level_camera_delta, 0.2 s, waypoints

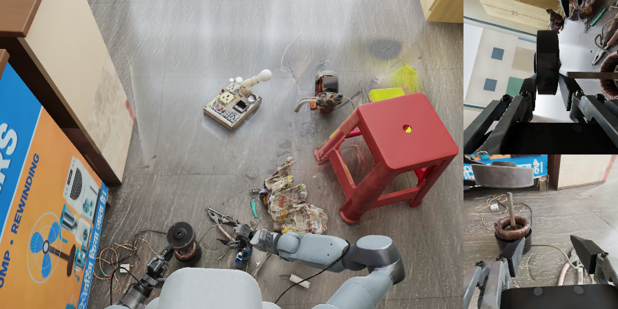R -19 1383 372, -84 45 31, 32 -4 95, 66. L -203 1343 300, 53 3 85, 19 97 -15, 29. Camera 1560, 1 89 46, 100 -2 0

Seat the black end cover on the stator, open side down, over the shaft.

R502503497496502500501 L488514497502499504471
